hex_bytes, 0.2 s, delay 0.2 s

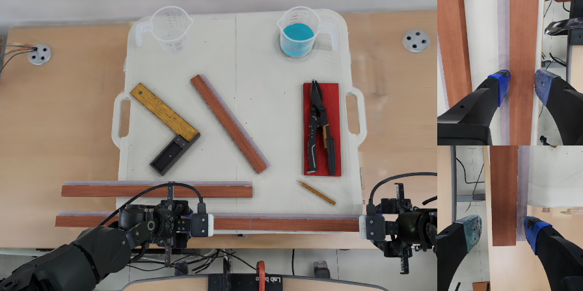R 257 869 65, -37 92 10, 2 -9 100, 40. L -126 872 74, 35 93 9, -3 10 -99, 25. Camera 887, -7 96 27, 100 7 0

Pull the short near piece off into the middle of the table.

8008057FE7F18027F4FFF800800800800800800FFF
